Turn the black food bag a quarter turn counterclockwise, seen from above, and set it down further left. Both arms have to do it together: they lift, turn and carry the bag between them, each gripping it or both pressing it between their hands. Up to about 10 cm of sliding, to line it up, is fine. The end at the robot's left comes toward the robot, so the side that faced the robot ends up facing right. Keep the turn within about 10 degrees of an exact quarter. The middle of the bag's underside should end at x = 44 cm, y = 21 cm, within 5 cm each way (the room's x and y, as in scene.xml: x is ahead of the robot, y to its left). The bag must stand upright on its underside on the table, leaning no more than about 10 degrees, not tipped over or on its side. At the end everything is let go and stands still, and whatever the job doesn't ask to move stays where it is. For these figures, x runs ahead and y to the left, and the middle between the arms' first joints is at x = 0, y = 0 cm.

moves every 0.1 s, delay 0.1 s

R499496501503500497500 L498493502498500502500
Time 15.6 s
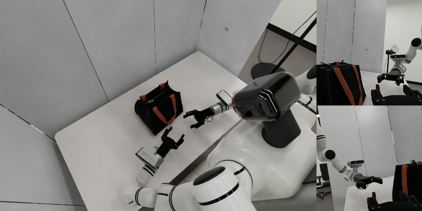C558 R539689343409500459459513590062e617645348 L525686329560499580580493440062e510647255

R498492502507500494500 L497486504497500504500
R495485497510500492500e522514446 L498478507497500507496
R492480499511501492500 L497475510495501508495
R494482507513502489500 L494474514495501509493e512502496
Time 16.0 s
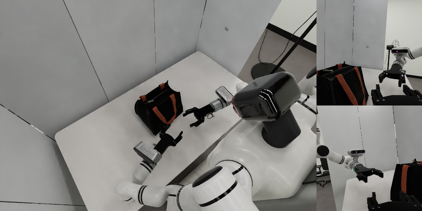C558 R538687344410513458459509591062e620649334 L523681330560507580580495440061e518649255

R494486508514501487500 L492475516495501509500e502500495
R492487508515500488500 L486478519494499510495
R492488508515500487500 L486481521494500510500
R491488509515500487500e511497516 L487483524494501510494
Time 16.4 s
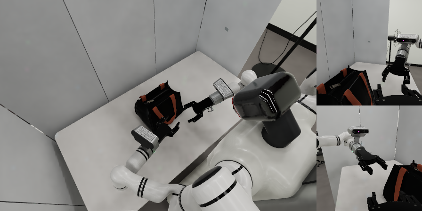C558 R535679347415538464461498592062e625649329 L518670338558524578580499440053e519650255

R489488510515500487500e510495527 L486484526494501511500e473493502
R490491513516500487500 L485486528494501511494e468491501
R488490513516499487500 L481488527494500511500
R488491511516499487500e485487545 L482491529494500511495
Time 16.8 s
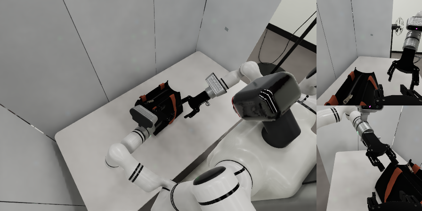C558 R530674351424560475460488591062e625648338 L513665348555539574579504439047e509647258

R487491511516499487500e481482549 L484492531494501511500
R487493514517498487500 L485494532493501511500e468479521
R485493514517498487500 L485495532493501511500e469476522
R485493512516499487500 L483497531494501511500
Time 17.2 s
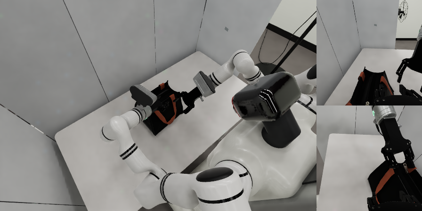C558 R525672355438577489456478587062e615641355 L507662361549553569578509438043e498640267

R485493511515499486500e455466531 L484498532494501511500
R484495511515499486500e455462526 L487500531494501510500
R484495514516498487500 L488501531494500510500
R484496512516498487500 L490504530494500511500
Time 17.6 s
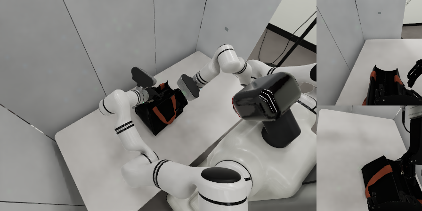C558 R520670359453588503452471583062e599630365 L502662371542564564576513436043e491631277

R483497510515499487500 L492504529494501511500
R489498503509499493500 L496501517496501506500
R490499503508499494500e478477498 L497501516497501506500
R491502506510500491500e475472495 L496507516496500507500
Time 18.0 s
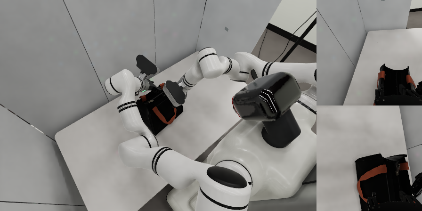C558 R514670363469593521445465576062e582618363 L498665382533575557574517435043e490621289

R488497506510499493500 L498504516497501506500
R490499504508499494500 L499504513497501505500
R492502503507500494500 L499505511497500505500
R492501501506500495500 L500504510497500505500
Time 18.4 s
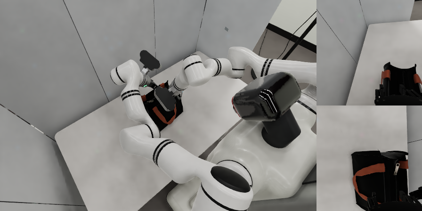C558 R511671366479592532441462571062e574610360 L497667387527580553572519433043e492616295

R493501500504499496500e487485492 L501504508498500503500
R495501500503499497500e491486496 L501502506499501502500
R496499502503500497500 L501503504499501503500
R495500503504500497500 L501503505498500503500
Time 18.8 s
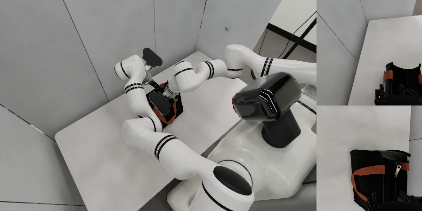C558 R509672367485591538439461569062e569605356 L497669390524583551571520433043e494612299

R495501501504499496500 L501504506498500503500
R496501500503499497500 L501503505499500503500
R497500499 L501501503
R499501499
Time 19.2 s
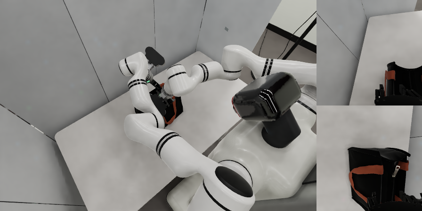C558 R508672368488590541437461567062e565603353 L497670391521585549570522432043e495610301

hold
Re499495501
Re499495501
R498512499 L500514499
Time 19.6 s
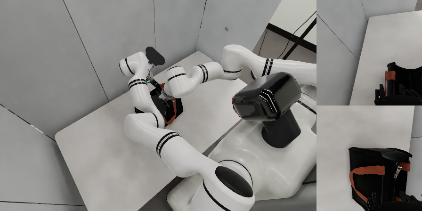C558 R508673367489590542437461567062e565603352 L498670392521585549570522432043e495611301

R498524497501499500500 L499525497
R500522495 L499523495
R500518497 L500518498
R501517500 L500516501
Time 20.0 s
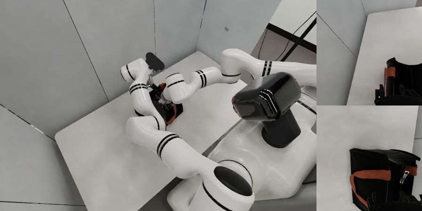C558 R507679366488590542436460566062e565605351 L497677391521585549570522432043e496613300

R502518499e501500501 L500518499
R501515499e500497502 L500513499
R500509500 L501509499
R500507501 L501508499
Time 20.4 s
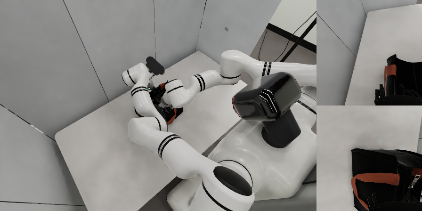C558 R507685366488590542436460566062e565606350 L497683391521585549570522432043e497615300

R501508500 L500508500
R501508499 L500508499
R501508500e499496501 L501508499
R501508500e499494502 L501507500
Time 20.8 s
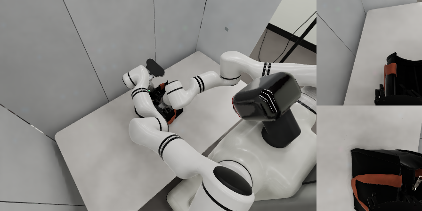C558 R507688366488590543436460566062e565607350 L497686391520585549570522432043e498615300

R500505500 L501506499
R500502501500500500460 L501503500499500499460
R501501500500500500460 L501501500499500499460
R501501500500501500460 L499499501501500500470
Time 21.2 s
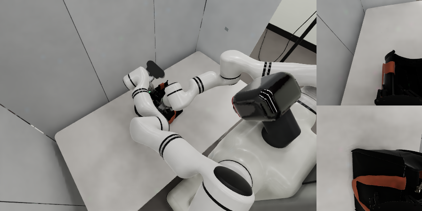C558 R507689366488590542436460566049e565606350 L497688391521585548570521432025e498615301

R501501501500501500460 L501499500500500500480
R501501501499500500460 L501500500500500500480
R501501500499500500460 L501500500500500499480
R501502500500501500460
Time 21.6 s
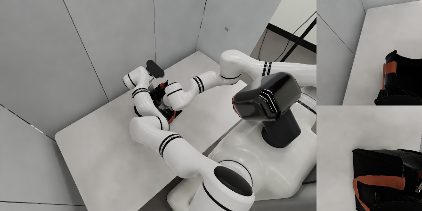C558 R507689366488590542436460566045e565606350 L497688391520585549570522432020e498615301

hold
hold
hold
hold
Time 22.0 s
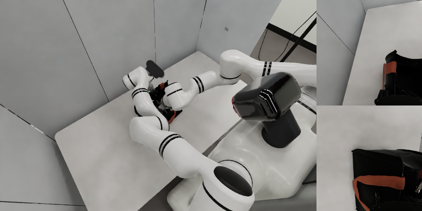C558 R507689366488590542436460566045e565606350 L497688391521585549570522432020e498615301

R501495500 L501494500
R501490500 L501489500
R500482501 L500482500
R498477501 L498478500
R498484501 L498486500
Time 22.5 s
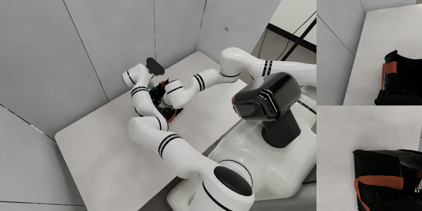C558 R508685366489590542436461566043e565604351 L498683391522585548570521432020e497614301

R498493501 L498496500
R499498500
R499498500
R499498500
R499498500
R498498501
R499498501
R499499500
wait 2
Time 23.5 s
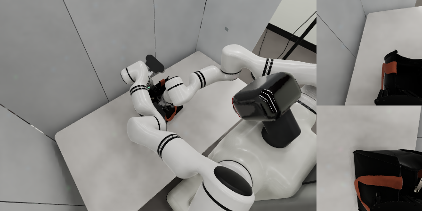C558 R508682366489590542436461566041e565602352 L498680391522585549570521432020e496614300

hold
R497495497500495500490 L493496496500495501490
R494490495500490500490 L487491492500491501490
R492491491499486500490 L481493486500487500490
R490493488499483500490 L477495481500484500490
R489497487499481501490 L475499478499482500490
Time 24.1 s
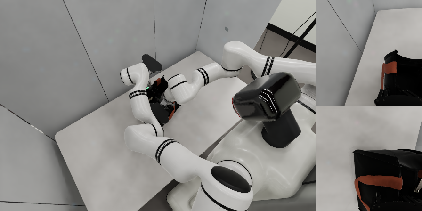C558 R506679365483590541427461556041e566601355 L491676387513585552580521444020e494619295

R488500487499481501490 L475502477499482501490
R488502487499481500490 L476503476500481501490
R488502487499480500490 L476503475500481500490
R488502487498481500490 L478504475499481500490
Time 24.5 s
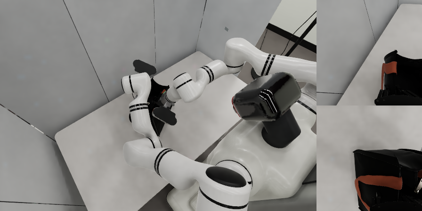C558 R501678361474590536415461536041e568601358 L482675379500585553591522465020e493625288

R487501488498481500490 L478503475499481500490
R487501487498481501490 L479502474500481500490e499509484
R487501487498481501490 L479502474500481500490e498508485
R485501487498481501490 L479502473499481500490
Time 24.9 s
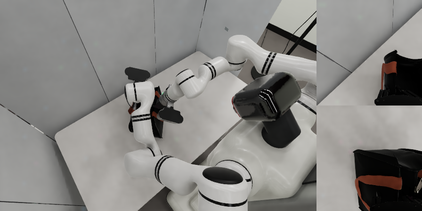C558 R496678357464590525408461507040e571600362 L472676368484585551598521496020e493631281

R485500487498481501490 L480501473499481500490
R486501487498481500490 L482502473500481500490
R485501487498481500490 L483502473500481501490e494502488
R485501487498481500490 L484501473499481501490e491498488
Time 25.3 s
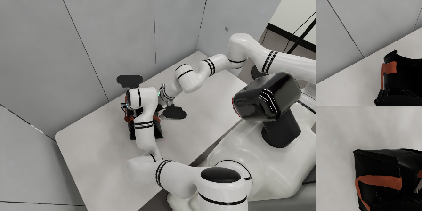C558 R491679353459590514410462481039e572600364 L464676357470585544595521524020e494634277

R482499486497482501490 L482499472499482500490
R482499486497482501490 L483500472500482500490
R484500486498481501490 L486501472500481500490
R485503486498483500490 L488504474499482500490e494497494
